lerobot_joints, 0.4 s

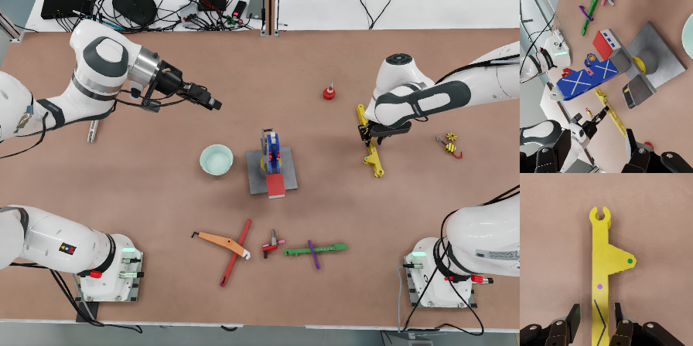R joints -20 24 38 -134 -20 136 -154, 419 -375 34, -24 -6 -97, -15 99 -2, 42. L joints -19 -14 -6 -139 -65 119 -134, 373 162 335, -15 -78 -61, 49 47 -73, 62. Camera -124 9 1060, 38 3 -93, 2 -100 -3
{"right_j1.pos": -19.8, "right_j2.pos": 23.6, "right_j3.pos": 37.7, "right_j4.pos": -133.7, "right_j5.pos": -20.0, "right_j6.pos": 136.0, "right_j7.pos": -154.5, "right_grip.pos": 47, "left_j1.pos": -19.0, "left_j2.pos": -14.1, "left_j3.pos": -6.4, "left_j4.pos": -138.9, "left_j5.pos": -64.6, "left_j6.pos": 119.0, "left_j7.pos": -134.1, "left_grip.pos": 69}

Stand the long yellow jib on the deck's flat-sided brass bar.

{"right_j1.pos": -20.8, "right_j2.pos": 27.0, "right_j3.pos": 38.0, "right_j4.pos": -133.2, "right_j5.pos": -22.0, "right_j6.pos": 137.1, "right_j7.pos": -153.1, "right_grip.pos": 47, "left_j1.pos": -19.0, "left_j2.pos": -14.1, "left_j3.pos": -6.4, "left_j4.pos": -138.9, "left_j5.pos": -64.6, "left_j6.pos": 119.0, "left_j7.pos": -134.1, "left_grip.pos": 70}
